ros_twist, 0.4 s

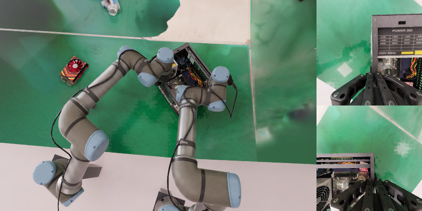R 686 -358 166, 6 -8 -100, -64 -77 3, 6. L 659 -79 167, -5 1 -100, 77 -64 -4, 6. Camera 208 -202 1396, 25 8 -96, 32 -95 0

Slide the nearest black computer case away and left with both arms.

right_twist: {linear: {x: 0.093, y: 0.074, z: 0.000}, angular: {x: -0.01, y: 0.01, z: 0.11}}
right_gripper: {position: 0.000}
left_twist: {linear: {x: 0.063, y: 0.069, z: 0.001}, angular: {x: 0.00, y: 0.01, z: 0.10}}
left_gripper: {position: 0.000}
